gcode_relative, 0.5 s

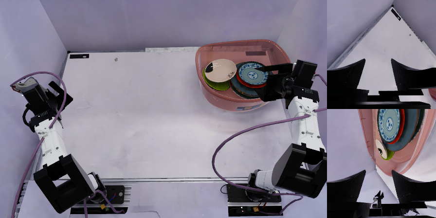R 386 -336 235, 79 13 -59, -59 -7 -80, 82. L 328 467 183, 76 34 -55, 57 -75 32, 82. Camera -171 20 961, 51 2 -86, 0 -100 -3

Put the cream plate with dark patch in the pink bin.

T1 G91 G1 X0.0 Y0.0 Z0.0 A0.0 B0.0 C0.0 S82.8
T2 G91 G1 X0.0 Y0.0 Z0.0 A0.0 B0.0 C0.0 S82.8
